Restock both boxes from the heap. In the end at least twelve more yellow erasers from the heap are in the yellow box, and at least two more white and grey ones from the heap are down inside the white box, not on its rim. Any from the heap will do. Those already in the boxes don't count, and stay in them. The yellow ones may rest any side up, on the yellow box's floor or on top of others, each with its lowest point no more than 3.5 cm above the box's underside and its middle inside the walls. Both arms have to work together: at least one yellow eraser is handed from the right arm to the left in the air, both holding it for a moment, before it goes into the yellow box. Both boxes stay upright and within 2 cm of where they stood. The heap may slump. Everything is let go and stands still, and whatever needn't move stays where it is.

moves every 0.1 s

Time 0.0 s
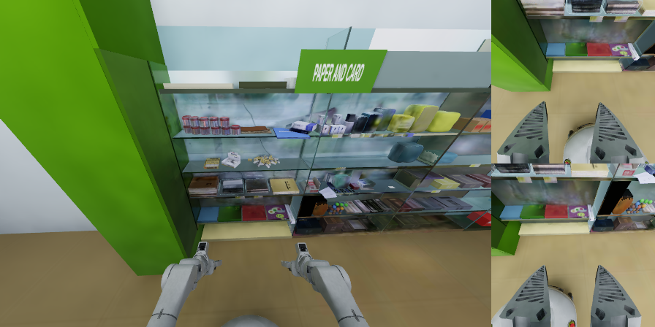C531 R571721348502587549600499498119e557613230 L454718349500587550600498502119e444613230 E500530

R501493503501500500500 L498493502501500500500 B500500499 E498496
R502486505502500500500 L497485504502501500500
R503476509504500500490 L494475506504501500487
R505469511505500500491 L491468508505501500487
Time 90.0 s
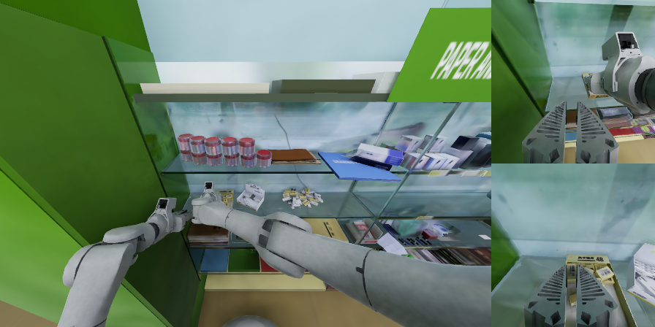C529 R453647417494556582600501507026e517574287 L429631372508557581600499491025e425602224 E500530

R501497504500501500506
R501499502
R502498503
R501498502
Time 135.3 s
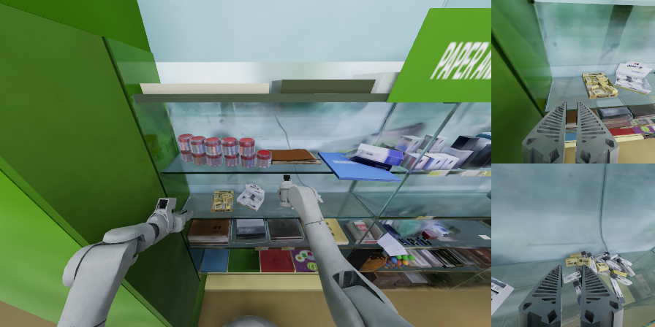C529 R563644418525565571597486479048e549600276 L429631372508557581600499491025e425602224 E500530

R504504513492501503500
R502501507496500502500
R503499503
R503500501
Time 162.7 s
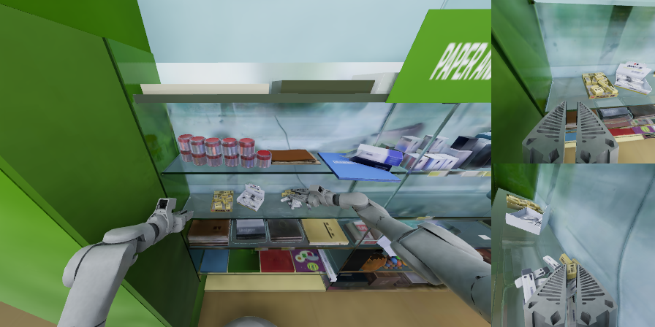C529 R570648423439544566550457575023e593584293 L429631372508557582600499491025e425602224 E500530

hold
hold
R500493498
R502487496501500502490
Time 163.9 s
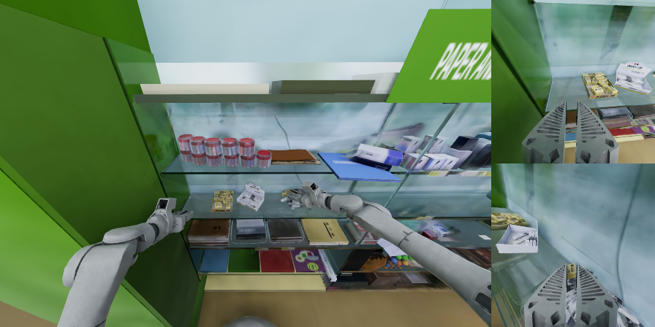C529 R563639414461548578577472557022e610589262 L429631372508557582600499491025e425602224 E500530

R481506476491518505490
R479505477491518506490
R479503478491518506490
R479501479492518506490
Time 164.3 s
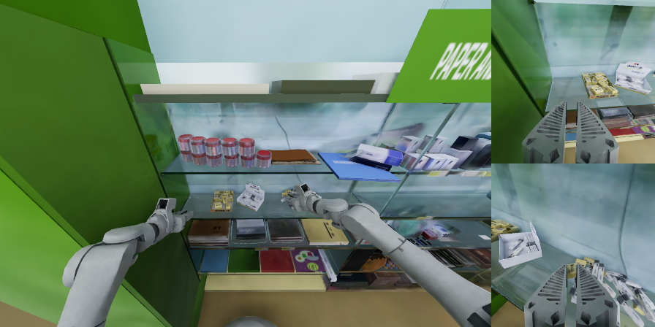C529 R558640407479555581592483536022e602595257 L429631372508557582600499491025e425602224 E500530

R478500480493518507490e449529498
R479500482494515507490e447526498
R480501484494513507490
R485501488496510505490
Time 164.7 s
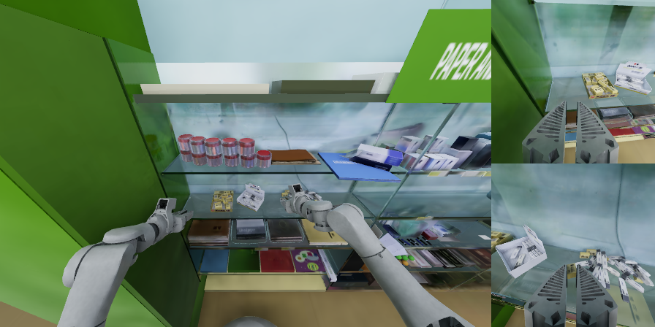C529 R553640401491560580598491518022e585604257 L429631372508557582600499491025e425602224 E500530

R488500491497507504490
R494500495498504502490
R497501497
Re505499500
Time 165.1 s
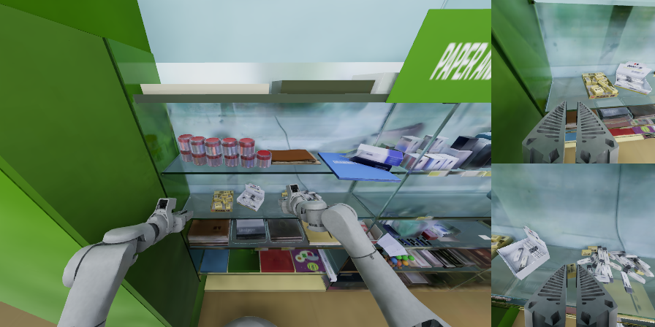C529 R551640399494561579599495512022e577606257 L429631372508557582600499491025e425602224 E500530

Re506499500
hold
hold
hold
R491498500501499501490
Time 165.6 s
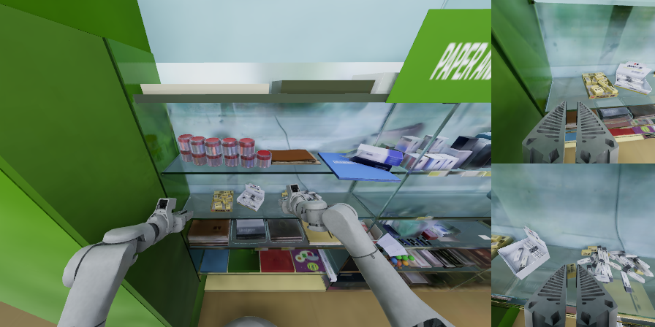C529 R550640398494562579599495512022e578606257 L429631372508557582600499491025e425602224 E500530

R483496501502499501490
R472493502503499501490
R463491502504499501490
R450488503505499502490
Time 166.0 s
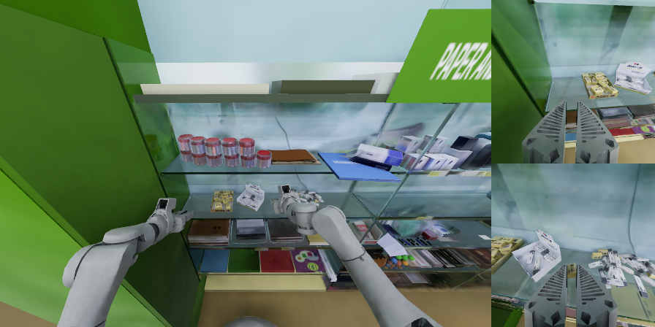C529 R540639398492559580599495513022e575606256 L429631372508557582600499491025e425602224 E500530

R442488503505499502490
R437490503504498502490
R437492504503498502490
R437493504502498503490
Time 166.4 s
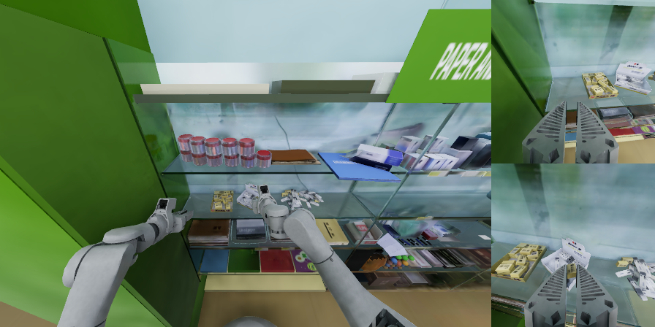C529 R515635398488554583599496516022e563607257 L429631372508557582600499491025e425602224 E500530

R436495503501498503490
R436497503
R435497503501498502490
R434495507502498503490e458488507
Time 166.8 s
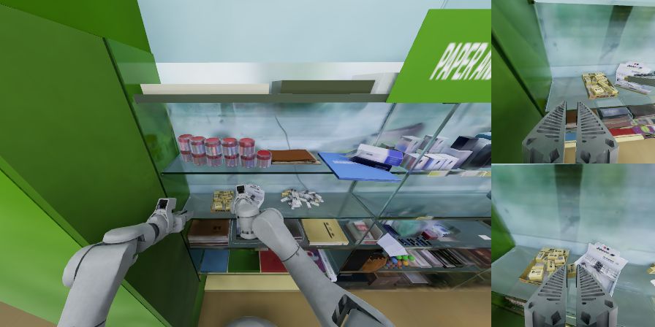C529 R486634399484553583598499520022e547604262 L429631372508557582600499491025e425602224 E500530

R436495512503498502490e458486508
R432495514504497503490
R435493519505497504490
R453502529501499502490
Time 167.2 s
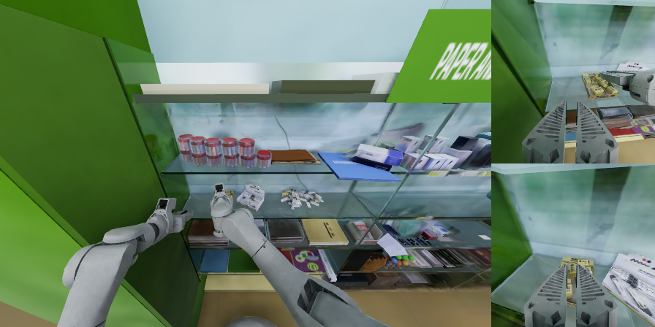C529 R460634405479548585597501523022e533597267 L429631372508557582600499491025e425602224 E500530

R467511536496499500490
R483516532494500499490
R493517524493501499490
R498517513495501500490e499486523
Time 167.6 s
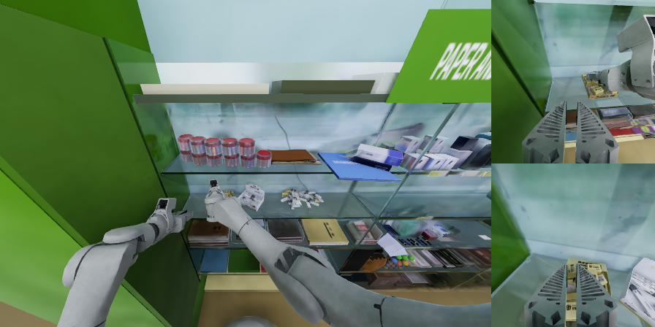C529 R453642415479555581597501524022e525588279 L429631372508557582600499491025e425602224 E500530

R499514506e506495515
R506508505500501499514
R506504503500501499510
R502501501500500500507
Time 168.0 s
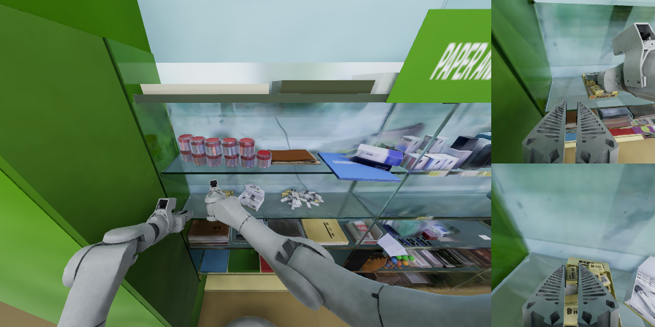C529 R453644416480556581597501524030e526586282 L429631372508557582600499491025e425602224 E500530

R501502500
R501502500
R501502499
hold
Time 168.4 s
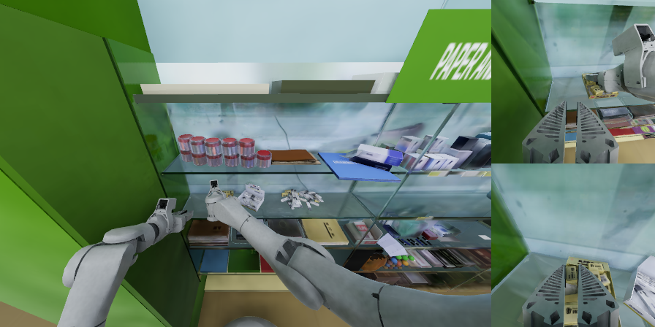C529 R454644416480556580597501524030e526587282 L429631372508557582600499491025e425602224 E500530

hold
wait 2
R501495495
R502490490501500501500
R503488479502500500507
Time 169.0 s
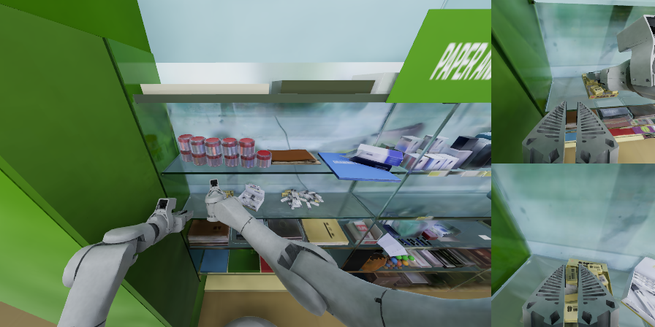C529 R454640414479554582597502523031e528589279 L429631372508557582600499491025e425602224 E500530

R504488471502500500507
R502490461501500500510e513520474
R501492454500500499507
R500495456499499499509
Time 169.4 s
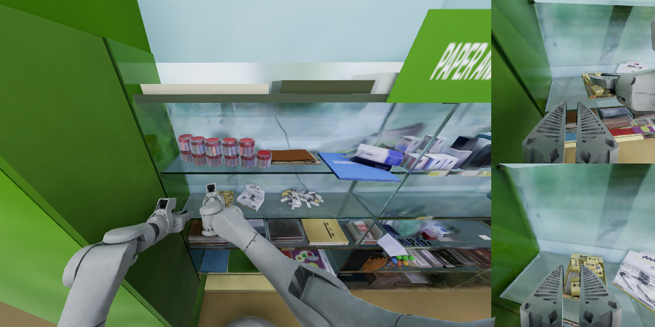C529 R454634399479552583597502523042e532596269 L429631372508557582600499491025e425602224 E500530

R500496461499499500506
R500499470499500500506e496506472
R500500477e493503475
R500501487
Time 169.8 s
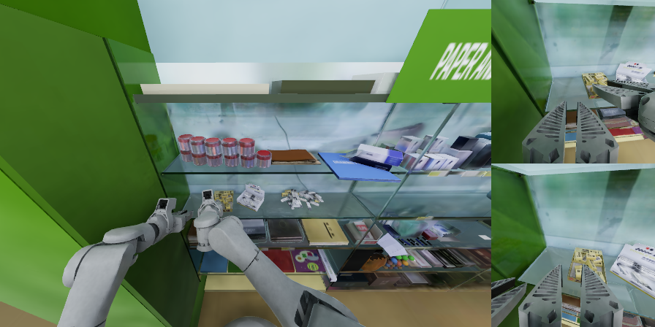C529 R453633388478553582597502524047e532599260 L429631372508557582600499491025e425602224 E500530

R502501497
R503501501
R503500502
R503500502
R504500502
R503501501
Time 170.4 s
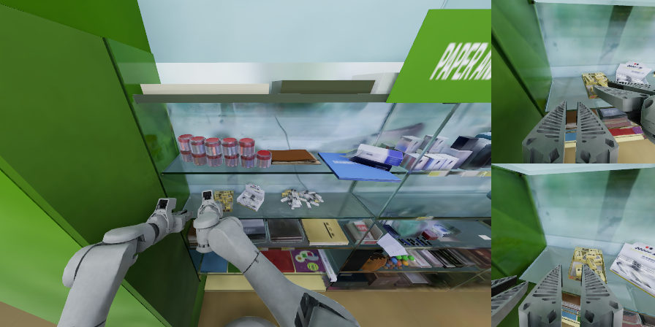C529 R454633387479553582597502524047e532599259 L429631372508557582600499491025e425602224 E500530

hold
hold
hold
hold
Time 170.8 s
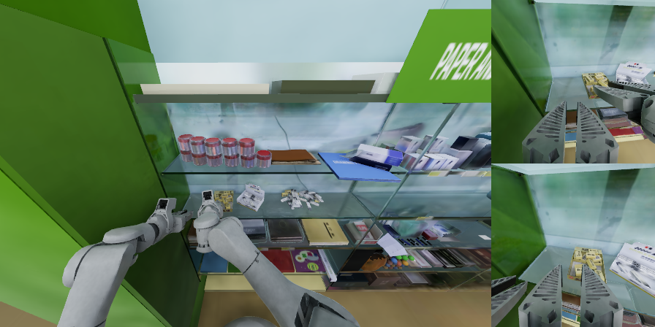C529 R454633387479553582597502524047e532599259 L429631372508557582600499491025e425602224 E500530

hold
hold
hold
hold
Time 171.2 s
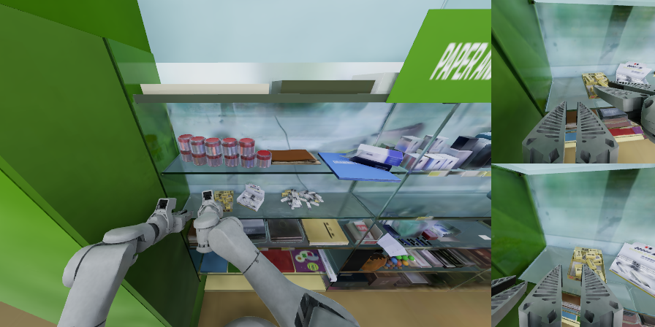C529 R454633387479553582597502524047e532599259 L429631372508557582600499491025e425602224 E500530

hold
hold
hold
hold
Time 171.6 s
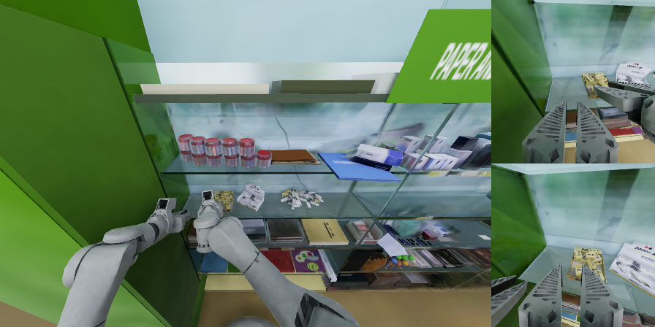C529 R454633387479553582597502524047e532599259 L429631372508557582600499491025e425602224 E500530

done
